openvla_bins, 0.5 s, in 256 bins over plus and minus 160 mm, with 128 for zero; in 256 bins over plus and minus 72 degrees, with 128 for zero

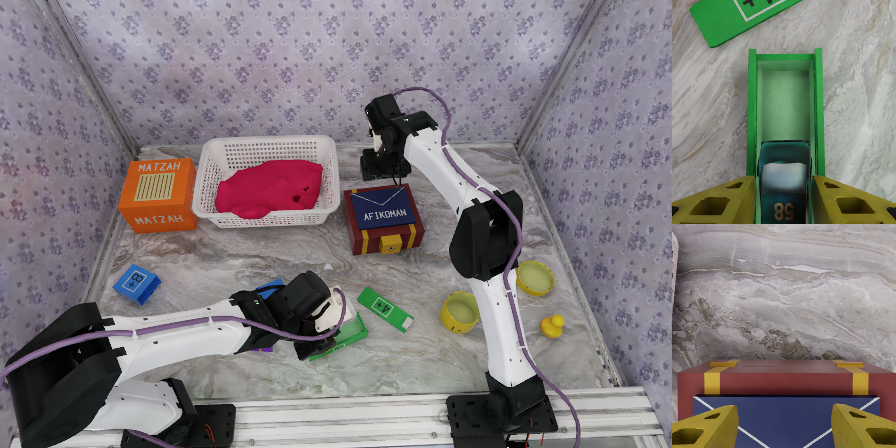R 106 -122 953, -8 19 98, 99 -12 11, 45. L -21 220 800, 46 33 83, 40 75 -52, 25. Camera 848, 2 -57 -82

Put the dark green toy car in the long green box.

128 128 128 128 128 128 124 126 136 139 128 128 128 39
